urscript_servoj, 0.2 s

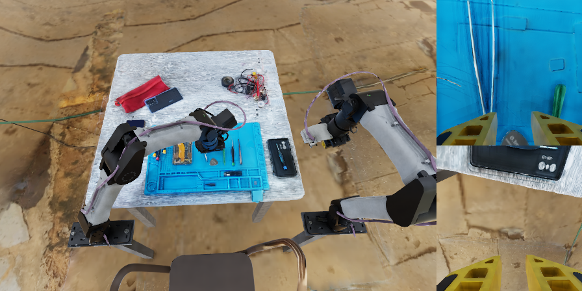R joints 10 75 70 -76 0 -94, 235 -361 175, 16 2 -99, 96 24 16, 19. L joints -56 130 106 -55 -12 -62, 296 17 46, 28 -4 -96, 10 -99 7, 27. Camera -170 13 876, 49 -3 -87, -5 -100 0
servoj([0.1680, 1.3015, 1.2140, -1.3198, 0.0035, -1.6456]) # right
rq_move(204) # right
servoj([-0.9828, 2.2655, 1.8446, -0.9557, -0.2137, -1.0768]) # left
rq_move(182) # left

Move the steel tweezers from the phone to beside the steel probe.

servoj([-0.9649, 2.2071, 1.7954, -0.9372, -0.2368, -1.0528]) # left
